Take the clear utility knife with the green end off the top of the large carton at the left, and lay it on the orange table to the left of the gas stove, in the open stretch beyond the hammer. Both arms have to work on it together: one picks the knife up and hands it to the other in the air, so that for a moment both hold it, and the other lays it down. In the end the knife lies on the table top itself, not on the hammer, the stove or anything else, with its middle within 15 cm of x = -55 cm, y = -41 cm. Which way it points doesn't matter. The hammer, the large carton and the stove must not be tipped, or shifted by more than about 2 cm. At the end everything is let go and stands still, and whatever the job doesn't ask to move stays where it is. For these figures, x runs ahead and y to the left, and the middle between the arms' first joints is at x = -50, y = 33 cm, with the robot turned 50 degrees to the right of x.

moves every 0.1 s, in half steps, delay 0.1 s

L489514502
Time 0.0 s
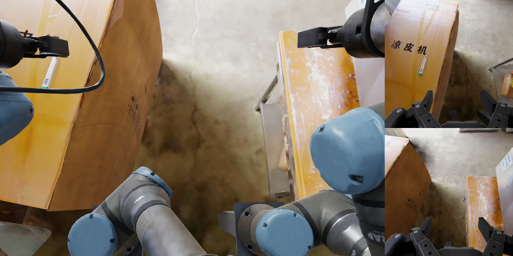C574 R566612326495587550600502506087 L426618321500589545600497504088

L477528507500502500500
L454554514501504501493
L441570518503506500493
L422592521503508500486
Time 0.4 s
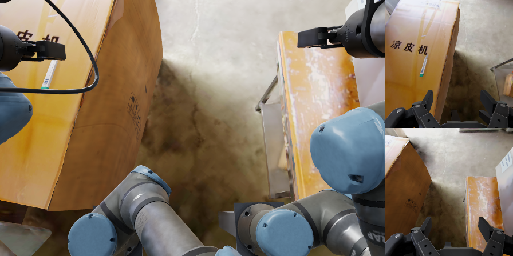C574 R566612326495587550600502506087 L421624323501589546600498503085

L415600524503508500493
L409608527501508501487
L409608527501508501493
L409610527503510500487
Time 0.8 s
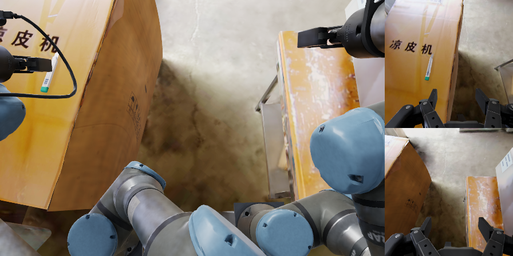C574 R566612326495587550600502506087 L405642327502588547600498498071

L409608527503510500493
L412610527503508500487
L412610527501508501493
L417614530503508500491
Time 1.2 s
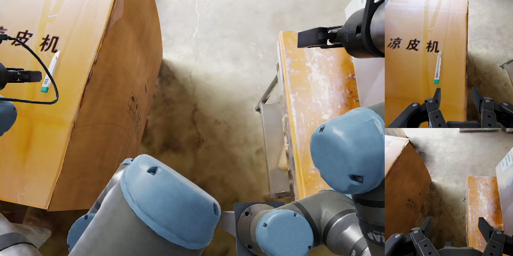C574 R566612326495587550600502506087 L389661332505588548600499492058

L420616533503510500500
L440608535503508500500
L454596535501506501500
L480570528
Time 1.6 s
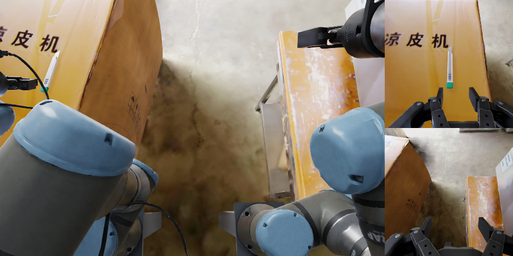C574 R566612326495587550600502506087 L376681338507587549599500487052

L493552525500504500500
L501524513
L500512506
hold
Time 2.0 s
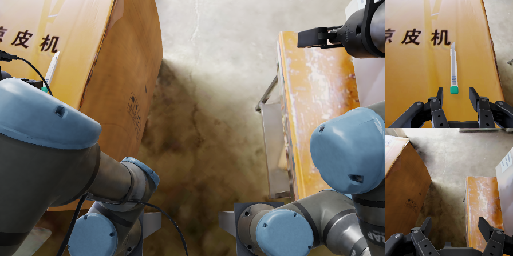C574 R566612326495587550600502506087 L374690342508587549599500485052

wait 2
L502512509
L503526516
L505548527
L507560532
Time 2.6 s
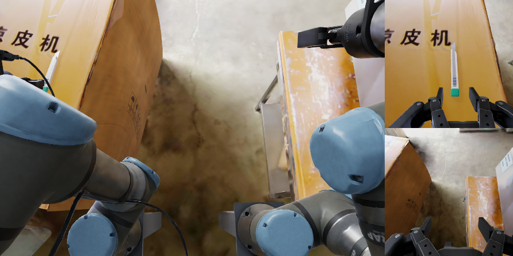C574 R566612326495587550600502506087 L374693344507587549599500485052

L508558530
L507548526
L505534517
L503528513
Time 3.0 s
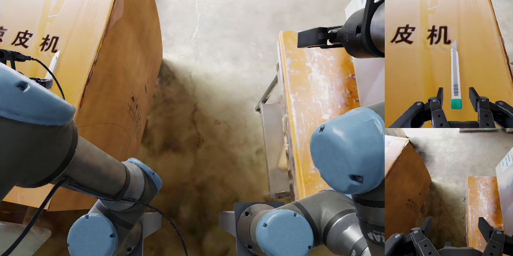C574 R566612326495587550600502506087 L375702349507587549599500485052

L501514507500500500460
L501508504500500500460
L500502503500500500460
L500500503500500500464
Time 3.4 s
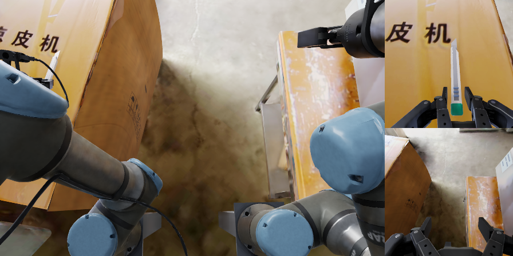C574 R566612326495587550600502506087 L375705350508587549599500485028

L500500500500500500480
L500500500500500500480
L500500500500500500480
R493506507500494500500 L500486500
R485512513500488500500 L500474500
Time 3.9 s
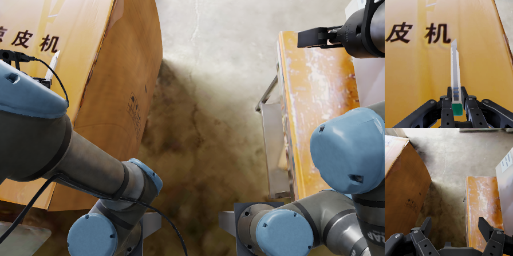C574 R566612326495587550600502506087 L375705350508587549599500485020

R472526525500476500495 L503442500
R464534532500470500495 L504424502
R451544541500460500491 L531396505501518501490
R445548546500456500495 L555386508501536501490
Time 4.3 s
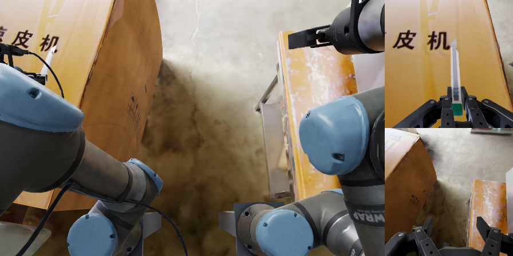C574 R560617331488587549598502521082 L376695350508587549599499484020

R442552549500452500491 L598404512501550501490
R443552550501452499495 L620434515500548500490
R443552550501452499491 L642472516500548500490
R442550549501452499495 L643484517500548500490
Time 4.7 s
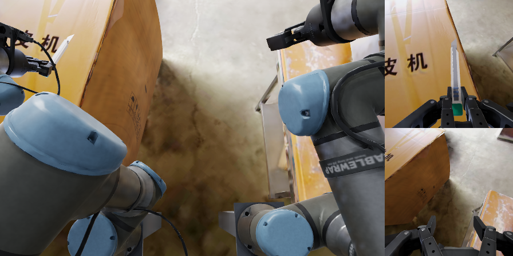C574 R550626339474586543587501549073 L394680352521587545591500458020

R443552547500452500491 L648496516501550501490
R443550547500452500495 L649500515500550500490
R443550547500452500491 L646498515500550500490
R443550547500452500495 L646500515500550500490
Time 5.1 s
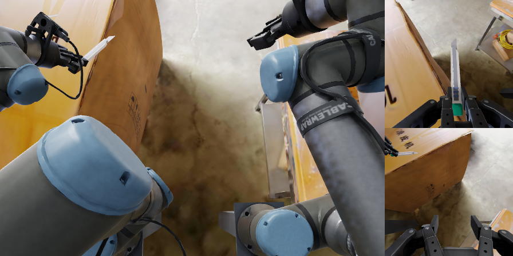C574 R539635348463586534568501573064 L420679355534587536573500432020

R443552545500452500491 L645498516500548500490
R443554545501452499495 L646500515500548500490
R442556540501452499493 L646498515500548500490
R441556539501452499500 L646500515500550500490
